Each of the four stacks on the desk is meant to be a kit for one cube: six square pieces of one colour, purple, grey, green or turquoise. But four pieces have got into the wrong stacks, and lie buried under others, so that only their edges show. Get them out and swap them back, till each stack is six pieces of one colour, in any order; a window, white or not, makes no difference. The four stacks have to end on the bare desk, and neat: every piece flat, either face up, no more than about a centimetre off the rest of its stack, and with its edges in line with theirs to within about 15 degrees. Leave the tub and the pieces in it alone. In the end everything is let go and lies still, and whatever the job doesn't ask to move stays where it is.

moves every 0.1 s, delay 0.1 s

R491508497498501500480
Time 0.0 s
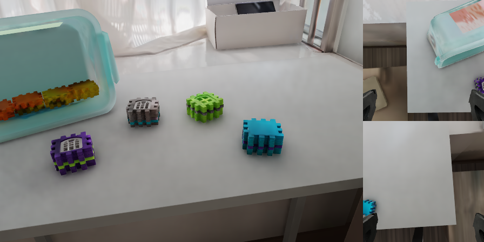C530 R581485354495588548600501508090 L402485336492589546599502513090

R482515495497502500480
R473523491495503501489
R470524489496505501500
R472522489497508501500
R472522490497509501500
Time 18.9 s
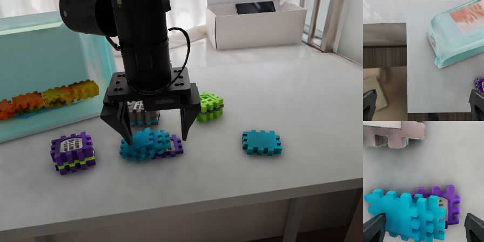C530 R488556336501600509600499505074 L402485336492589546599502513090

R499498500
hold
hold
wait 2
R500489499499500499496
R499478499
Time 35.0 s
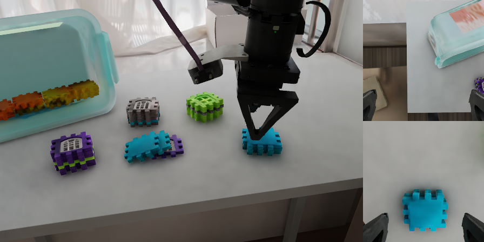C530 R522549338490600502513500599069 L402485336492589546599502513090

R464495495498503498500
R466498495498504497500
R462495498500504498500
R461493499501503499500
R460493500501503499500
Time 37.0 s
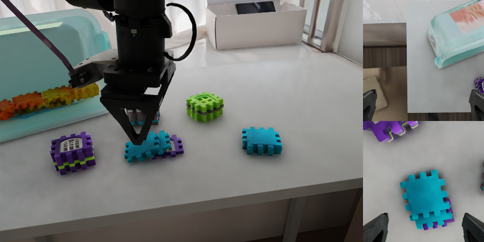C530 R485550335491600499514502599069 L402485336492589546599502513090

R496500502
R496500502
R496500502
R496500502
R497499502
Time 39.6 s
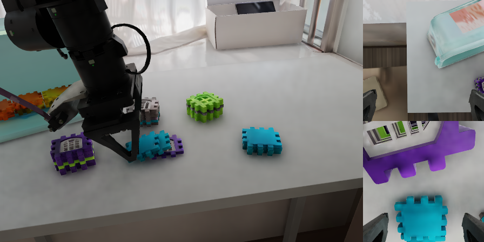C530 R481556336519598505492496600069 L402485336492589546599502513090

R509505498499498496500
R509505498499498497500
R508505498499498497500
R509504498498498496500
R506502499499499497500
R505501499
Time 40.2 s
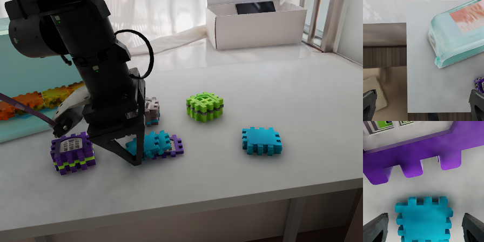C530 R482557336520598505490497599069 L402485336492589546599502513090

R505501499
R504501499
R503501499
R503501499
R502501500
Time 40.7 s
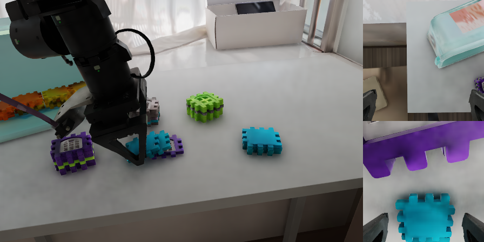C530 R483557335522597505490498599069 L402485336492589546599502513090

hold
hold
R500501499500500500467
R500501499500500500468
R500501500500500500483
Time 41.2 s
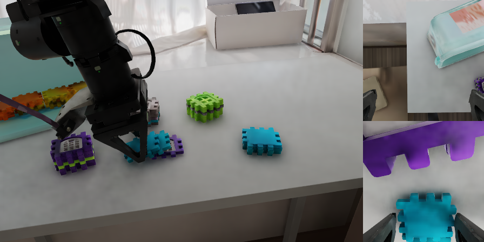C530 R483558335522597505490498599049 L402485336492589546599502513090

R500500500500500501493
R500500500500500500493
R500500500500500500493
R500489500
R500479500
R511465500500503504490
R519452502500505508490
R529454502501506512490
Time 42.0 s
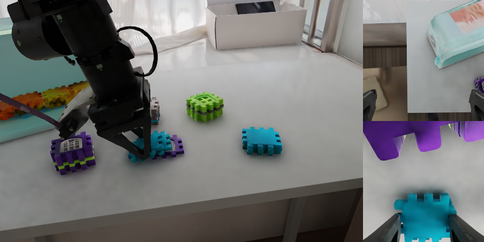C530 R486556334525597503490499599045 L402485336492589546599502513090

R531459507503508516490
R529472508503507517490
R526485508502506517490
R523491508502506518490
R522492509503506518490
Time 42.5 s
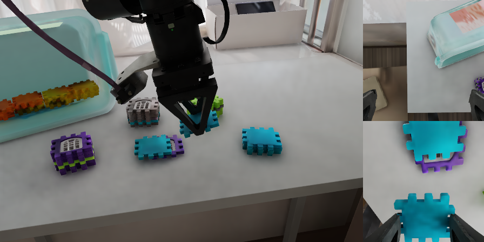C530 R506548334518598500500500600045 L402485336492589546599502513090

R521491510503505519490
R520491511504505519490
R518492510504504518490
R507491510504502515490
R501493510504501514490
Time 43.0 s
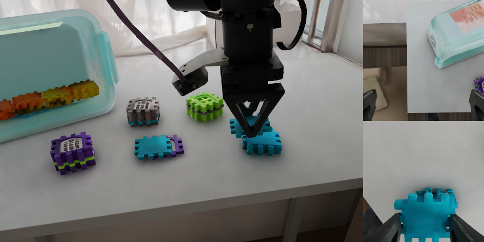C530 R523549334507600498510501599045 L402485336492589546599502513090

R499495510504501514490
R503496507503502513490
R502494508503502512490
R494491509504501511490
R490493509504500510490
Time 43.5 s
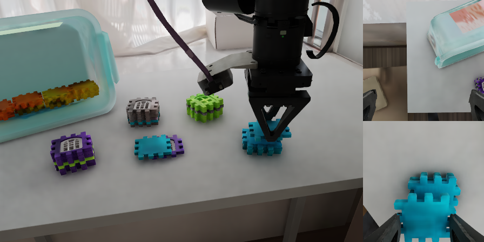C530 R529552334501600498514502599044 L402485336492589546599502513090

R489495508504500509490
R490496507503500509490
R491497507503501508490
R490495507503501508490
R490496507504500507490
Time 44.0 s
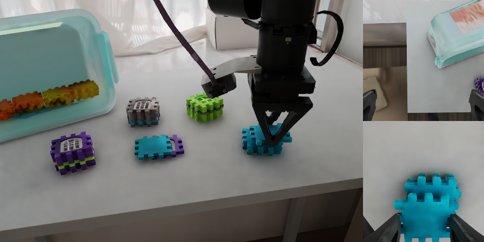C530 R530554335498600498515502599044 L402485336492589546599502513090

R490496507503500507490
R490495507503500507490
R490494507503500506490
R490493507503500506490
R491493506502500506490
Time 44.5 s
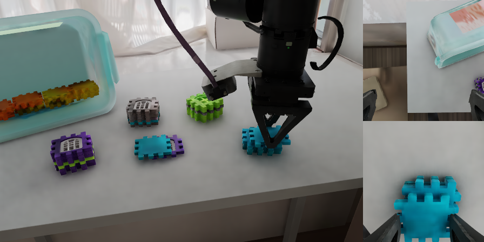C530 R529555335496600499515502599044 L402485336492589546599502513090

R491493505502500506490
R491493505502500505490
R492493505502500505490
R494493504502500504490
R495494504502500503490
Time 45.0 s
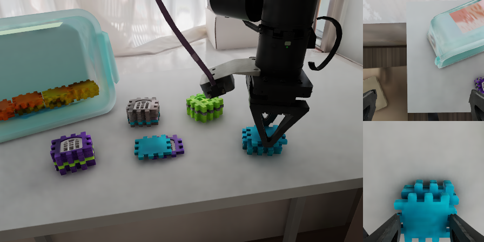C530 R528555336494600499515502599044 L402485336492589546599502513090

R497495503
R498498502
R499499502
R499499502
R499499502
R499499501
R499499502
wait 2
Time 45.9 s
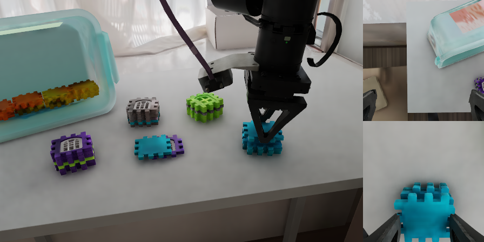C530 R527554336491600501515501599044 L402485336492589546599502513090

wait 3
R502502499
R502504500
R502504500
R502505499
R502505498
R502506498
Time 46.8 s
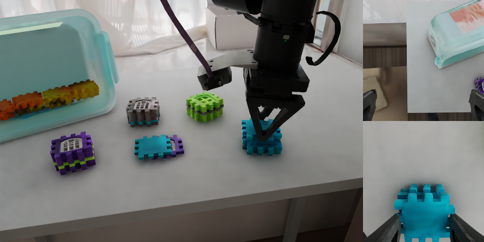C530 R527553337491600502515500599044 L402485336492589546599502513090

R503506497499500499526
R503506497499500499526
R504506496499500499518
R504506496
R504506496
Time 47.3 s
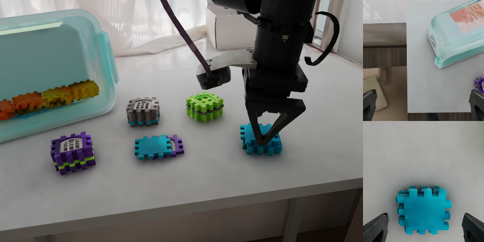C530 R527554338490599502515499599069 L402485336492589546599502513090

R503504497
R501491498
R499479498
R485475498499497499500
R468472500501494500500
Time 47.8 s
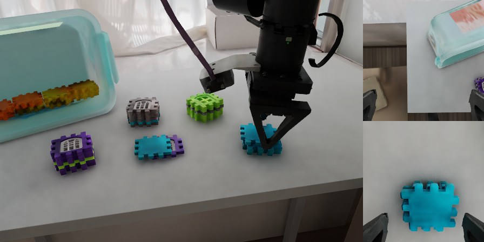C530 R528553336492600500515501599069 L402485336492589546599502513090

R462476500501493501500
R460488496499493499500
R463498494498495497500
R460501494498495497500
R469499496499497498500
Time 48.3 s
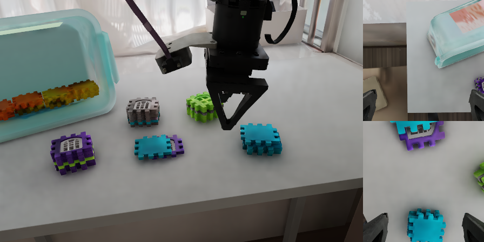C530 R512547337490600501504500600069 L402485336492589546599502513090

R468498498499497499500
R466498498499497498500
R462499497500496498500
R466499495500496499500
R475502495499497498500
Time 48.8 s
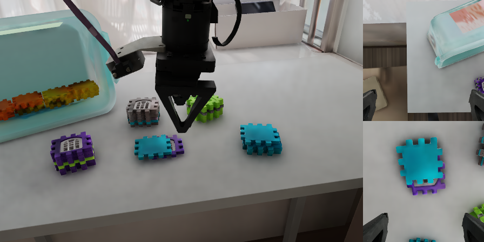C530 R497547337490599500496500600069 L402485336492589546599502513090

R481503498499498498500
R483505499
R485505497500498498500
R487504496
R489502497
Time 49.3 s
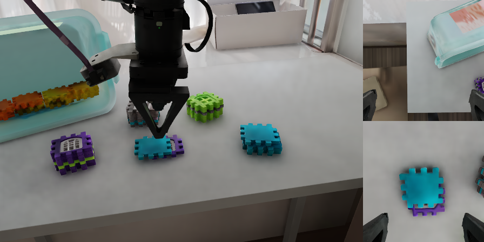C530 R490548337491600499493500600069 L402485336492589546599502513090

R492504498
R494506499500500499500
R495508499
R493509499
R493507499
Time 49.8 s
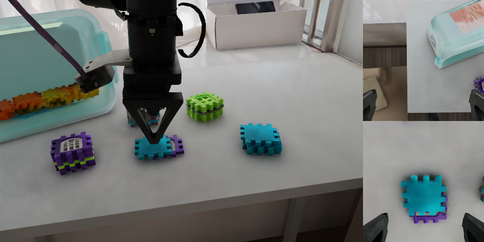C530 R488550336491600498492501600069 L402485336492589546599502513090

R494505499
R495502499
R495502499
R496502499
R496502499
R496501499
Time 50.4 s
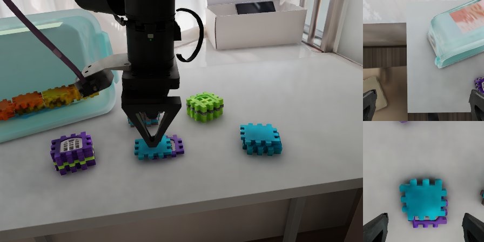C530 R488552336491600498491501600069 L402485336492589546599502513090

R496500500
R497498501
R499498502
hold
hold
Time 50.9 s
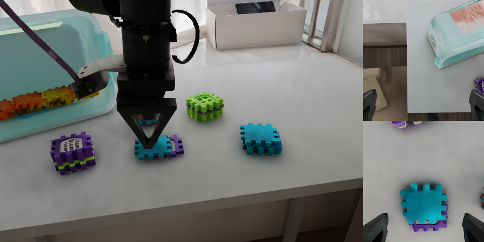C530 R486552336491600499492500600069 L402485336492589546599502513090

hold
R502505499500499499500
R503509498500498499500
R503510498
R503512497
R504514496
R505514496
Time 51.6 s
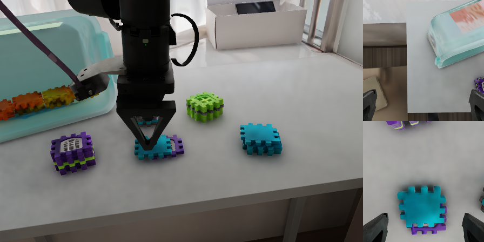C530 R486553336491600500492499600069 L402485336492589546599502513090

R504514496
R504514497
R503512497
R504511496
R504510496
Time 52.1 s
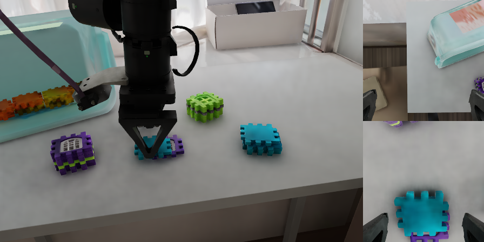C530 R486556336491600500492500600069 L402485336492589546599502513090

R504508496
R504507496
R505506496
R505506496
R505506496499497499500
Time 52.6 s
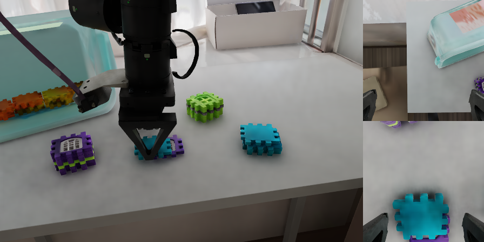C530 R486557336491600500492499600069 L402485336492589546599502513090

R504505496
R502502498
hold
hold
hold
